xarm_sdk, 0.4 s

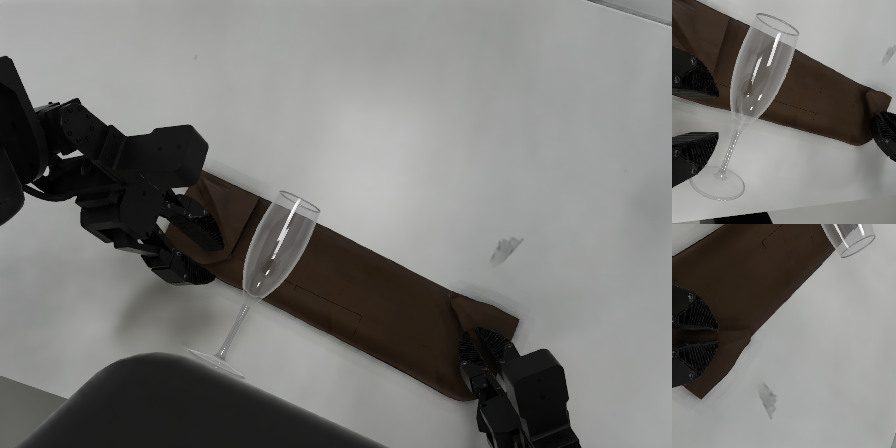R 222 -140 35, 53 42 -74, 62 -78 0, 9. L 212 180 92, -19 -56 -80, -94 -13 31, 31. Camera 144 4 966, 17 6 -98, 31 -95 0
right.set_servo_cartesian([222.4, -140.0, 35.4, -179.7, -42.3, 38.4])
right.set_gripper_position(75)
left.set_servo_cartesian([212.4, 180.0, 92.4, 159.2, -30.6, -71.5])
left.set_gripper_position(253)

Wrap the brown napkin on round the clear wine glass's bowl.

right.set_servo_cartesian([222.2, -139.9, 35.3, -179.8, -42.4, 38.4])
right.set_gripper_position(0)
left.set_servo_cartesian([228.1, 185.0, 90.5, 166.3, -31.1, -91.7])
left.set_gripper_position(255)
